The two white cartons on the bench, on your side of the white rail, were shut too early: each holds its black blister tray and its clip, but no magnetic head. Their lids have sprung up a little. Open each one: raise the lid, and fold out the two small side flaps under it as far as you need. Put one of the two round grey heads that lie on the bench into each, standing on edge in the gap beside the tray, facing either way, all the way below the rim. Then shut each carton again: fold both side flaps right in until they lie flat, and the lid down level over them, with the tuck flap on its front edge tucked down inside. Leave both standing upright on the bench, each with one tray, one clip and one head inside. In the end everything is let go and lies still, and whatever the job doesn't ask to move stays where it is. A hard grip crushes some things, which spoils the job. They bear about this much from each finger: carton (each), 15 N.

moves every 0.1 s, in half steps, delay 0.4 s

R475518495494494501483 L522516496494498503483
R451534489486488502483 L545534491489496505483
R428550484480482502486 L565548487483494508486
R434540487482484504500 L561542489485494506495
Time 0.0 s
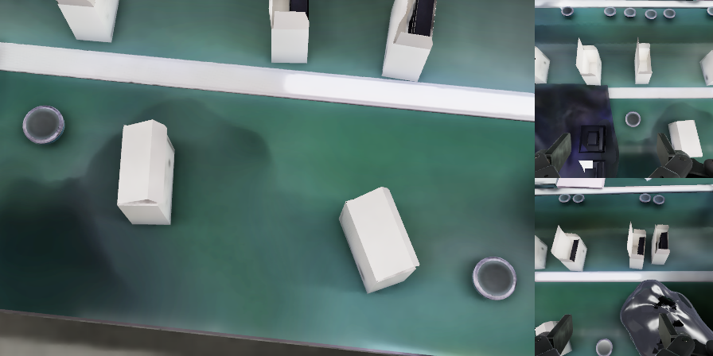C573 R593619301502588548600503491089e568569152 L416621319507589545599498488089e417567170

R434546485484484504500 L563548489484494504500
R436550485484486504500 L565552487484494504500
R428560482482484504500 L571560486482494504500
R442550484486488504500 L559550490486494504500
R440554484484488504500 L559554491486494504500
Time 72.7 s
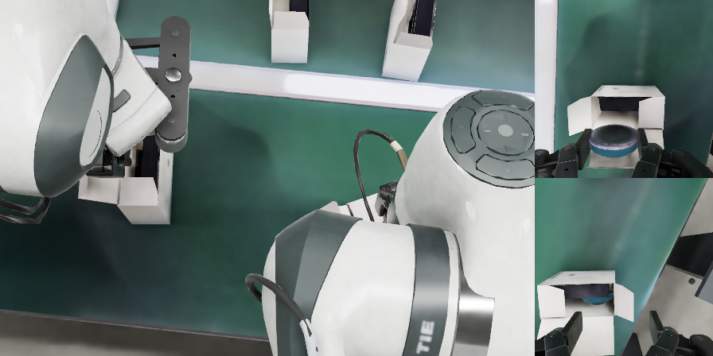C573 R540681278504600493532492406073e536559176 L462681315499600501499501400052e441544222

L515528504
L517524504
L515522504
L513522505
L513522505
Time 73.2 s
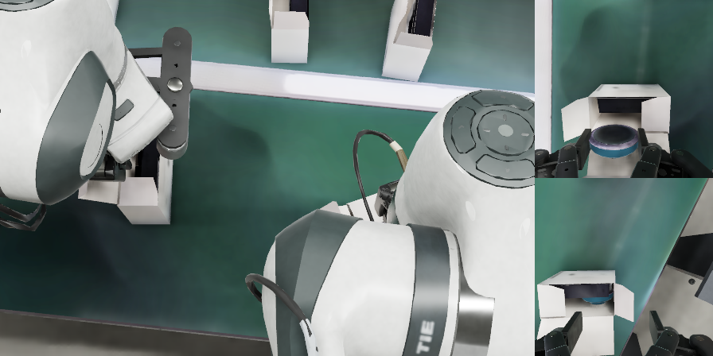C573 R540681278504600493533492406073e536559176 L462686316499600501498501400052e440544228

L510522503
L510522501
L510520499
L510518497
L510514499
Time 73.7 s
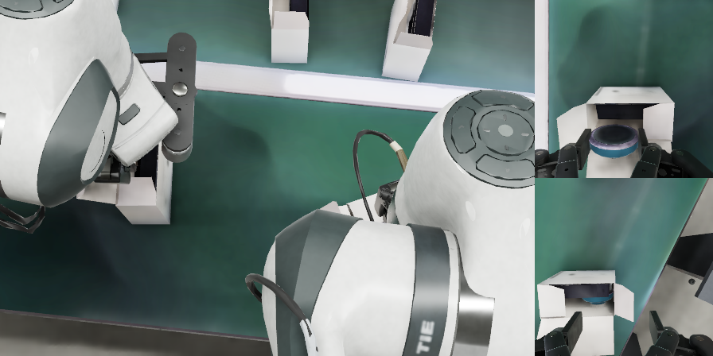C573 R540681278504600493533492406073e536559176 L462689316498600501498501400052e438543232

L510510501
L508508503
L508506503
L508506503
L508504503
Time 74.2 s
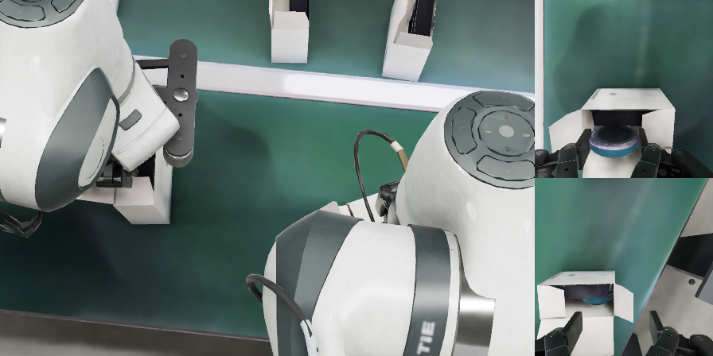C573 R541681278504600493533492406073e536559176 L463691315499600500498500400052e437543235

L506502503
L504500504
L504498504
L504498504
L504496502
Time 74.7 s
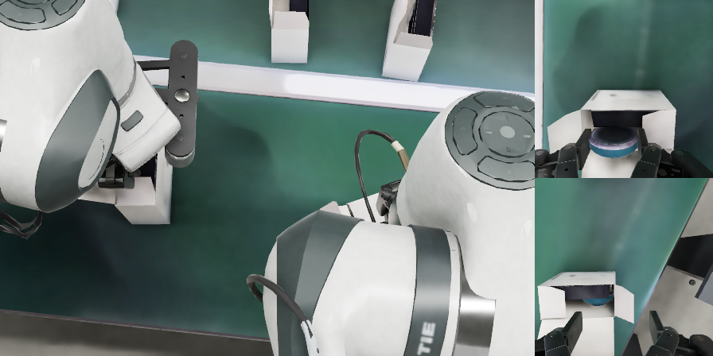C573 R541681278504600493533492406073e536559176 L463692315500600500499500400052e436543237

hold
hold
hold
hold
hold
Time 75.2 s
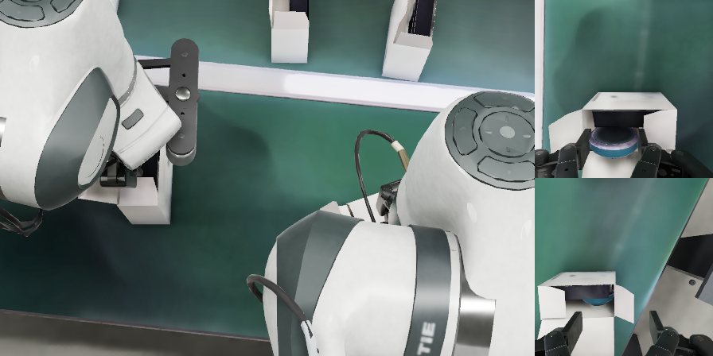C573 R541681278504600493533492406073e536559176 L464692316501600500499500400052e436543238

L498500498498500502514
L498500498498500502510
L499486494498500502510
L499472492
L497438494
L496410496
L496422517
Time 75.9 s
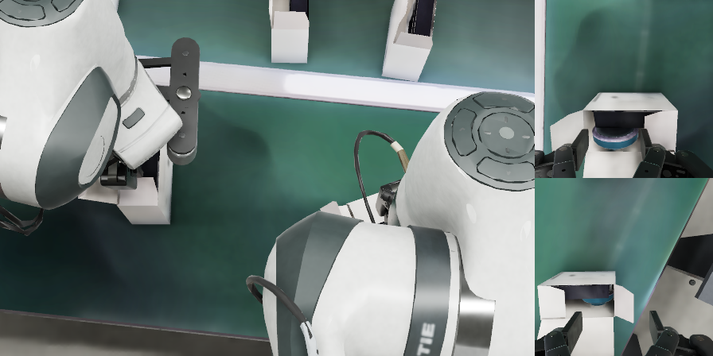C573 R541681278504600493533492406073e536559175 L464692316500600500499500400060e436543237

L497444530504504502500
L499472532
L499492528
L495502527
L499506524
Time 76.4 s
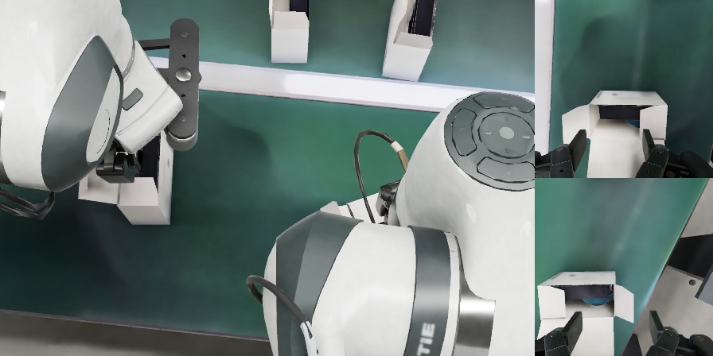C573 R541681278504600493533492406073e536559175 L465683316500600499501499400062e440544227

L502508522
L506508521
L506508521
L506506519
L505506513
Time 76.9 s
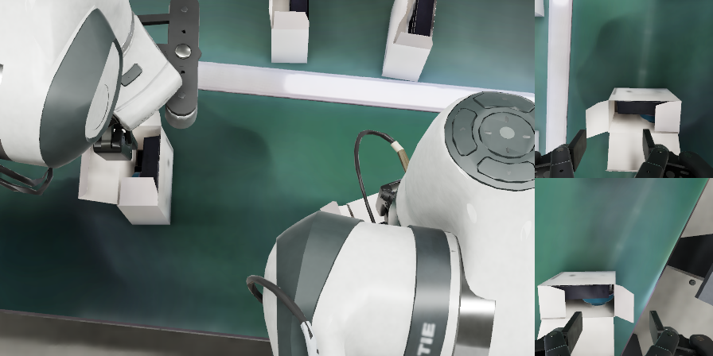C573 R541681278504600493533492406073e536559175 L464680322499600501500501400062e440544228

L505506510
L503506506
L503506506
L500504504
L502504504
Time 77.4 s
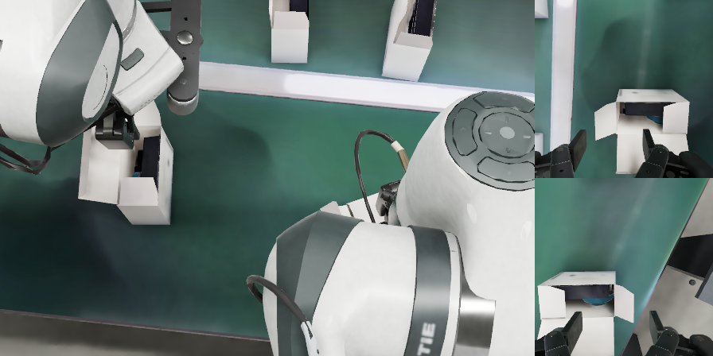C573 R541681278504600493533492406073e536559175 L465680324499600500499500400062e439543233

L500502504
L500502504
hold
hold
hold
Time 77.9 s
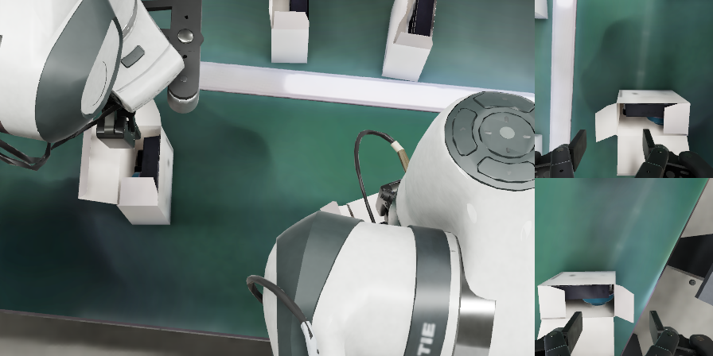C573 R541681278504600493533492406073e536559175 L465681324500600499499499400062e438543234

hold
hold
R498528498500500500490 L501526506
R498554498498500500490 L501552512
R496568500498500500492 L503566506
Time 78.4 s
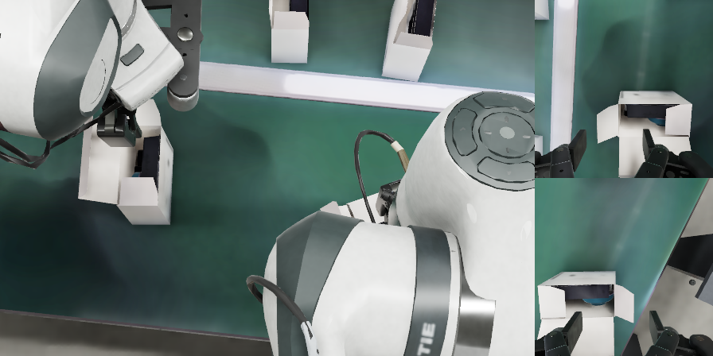C573 R541681278504600493533492406073e536559177 L465681325500600499499499400062e436543237

R496572502 L510572497497498492500
R495554507 L513560487495498489500
R491540507499500506500 L516548476493498487500
R490520505501500506500e493492529 L509526471493498491500
R492504503e492504501 L501508472495498494500
R496494502 L493494471
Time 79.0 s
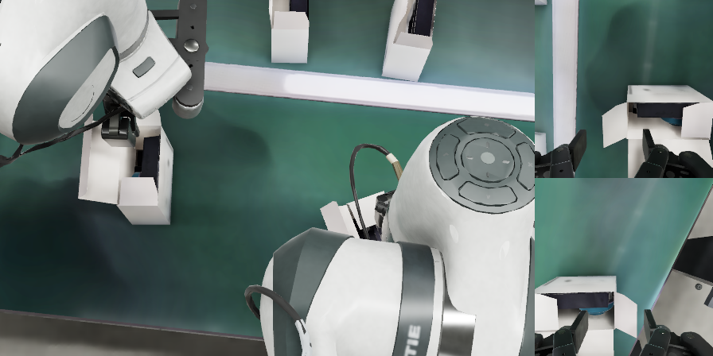C573 R541690278505600495532493406062e536556182 L464689328496600503499503400062e428543247

R501486506502496502500 L487488469
R499480508504496502500 L473486475505504510500
R497476510506498501500e485526459 L468484479506506515500
R495476513506498501500e484526462 L470482479505506513500
R496478515 L472482479503504512500
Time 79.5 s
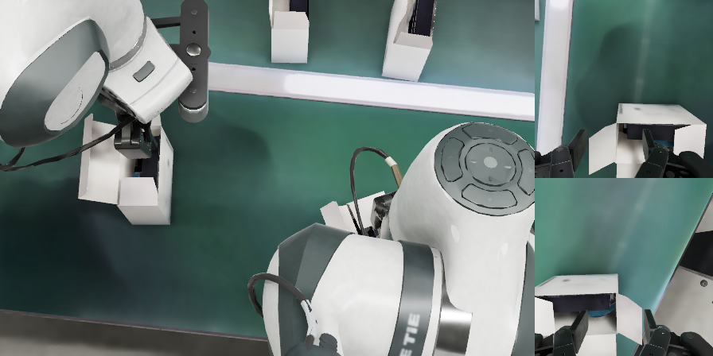C573 R540692278502600495531494405062e536554187 L468691324505600497502497400062e423544252

R494480519504498502500 L475484473501504508500
R488482523504498504500 L476486466499504506500
R485484530 L480488462499504506500
R484486534 L482490460498504504500
R484490538e471504527 L482494462
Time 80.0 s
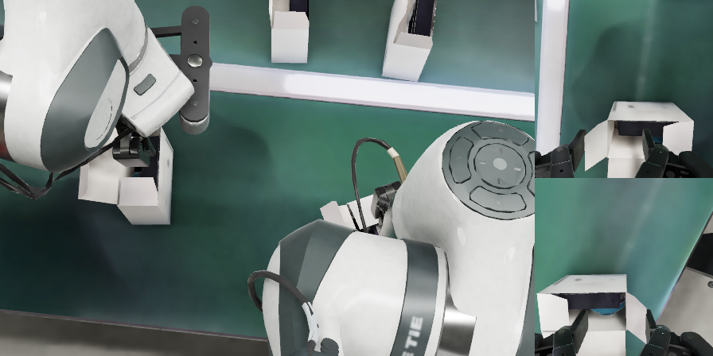C573 R540689281501600499532499405062e536555184 L468689322503600500501500400062e435543240

R486496538e470502536 L482496464
R486504534 L482500466
R483508530 L484502468
R482514522 L485506473
R484516518 L486510479
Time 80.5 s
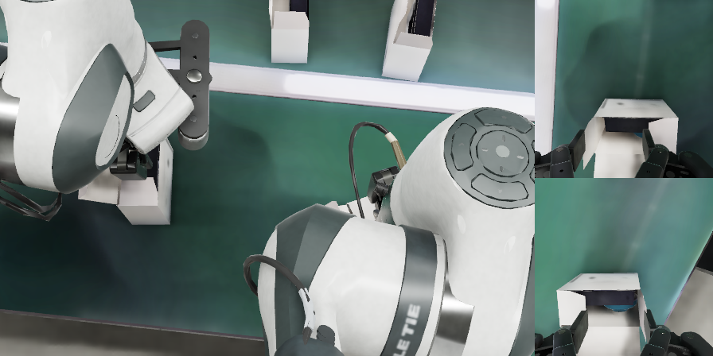C573 R538687286500600502531502405062e534556185 L467688317501600500501500400062e439544233

R486522516 L486514485
R487524513 L489518487
R487526511e489492545 L491524489
R487526509e489494543 L491528491
R487524509 L489528493
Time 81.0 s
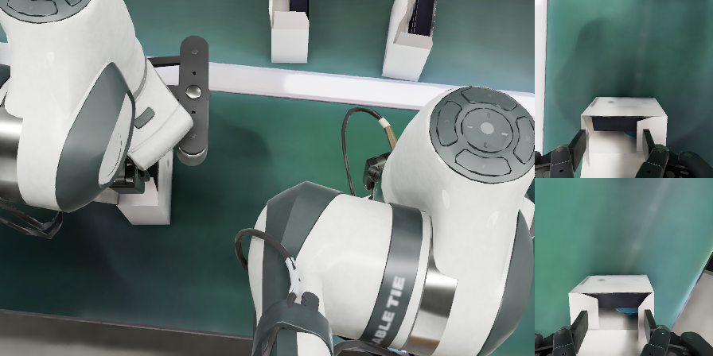C573 R537688289501600502531501405062e531555190 L466689314500600500501500400062e440544231

R489520509 L489526493
R489516507 L487520491
R491512507 L483516488
R490484501 L484490484
R489462495 L484464482
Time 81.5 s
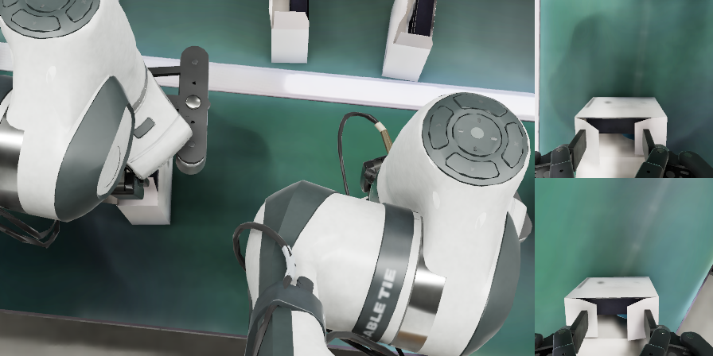C573 R537693289501600501531501405062e531554195 L466692313500600500499500400062e439544234

R475432489 L470432483
R466410482 L452408487
R451420477499496494500 L431412493505504506500
R443436476501498492500 L423428494504504504500
R445454478499500490500 L425450492
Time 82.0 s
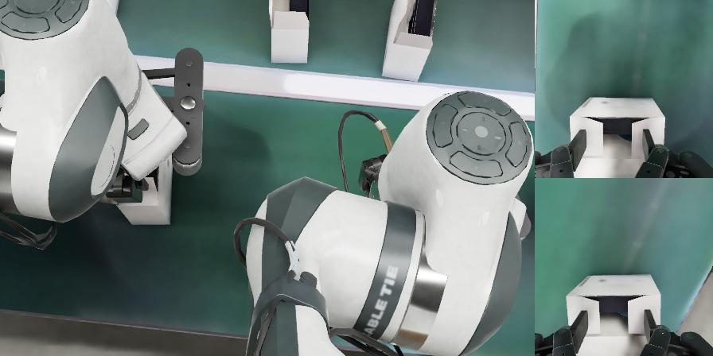C573 R535690289497600501531502405062e532555192 L465691312502600498501498400062e439544231

R455468479499500490500e483544439 L434468485
R466476486497502492500e481536458 L450478483
R473484489497502492500 L462486484
R477492490497502494500 L472490483
R477496490497502494500 L476492484
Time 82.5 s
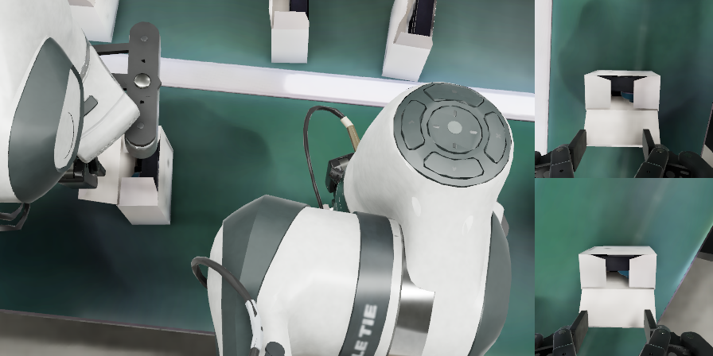C573 R524680286496600502533503406062e533559179 L453680314499600500501500400062e443546217

R479498488497502494500 L478494484
R477498488496502496500 L478494486
R477498488 L476494486
R477498490 L477494488
R481498492 L481494488
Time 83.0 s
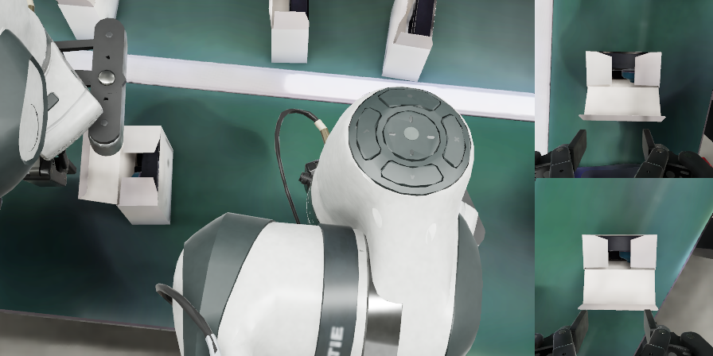C573 R520679285498600502534503406062e533562175 L447679313499600500501500400062e443546215

R485498492e483520488 L487494489
R489498493e485518488 L491494489
R491498493 L491494489
R493498495 L491494489
R494498497 L491494489
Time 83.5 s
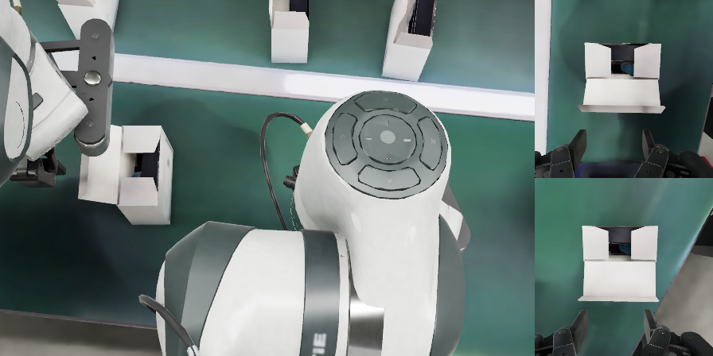C573 R518679284498600501534502406062e533562175 L445679313499600500501500400062e442546215

R496496498 L495494489
L499494492
R502498504 L503496494
L504498496
L506500497
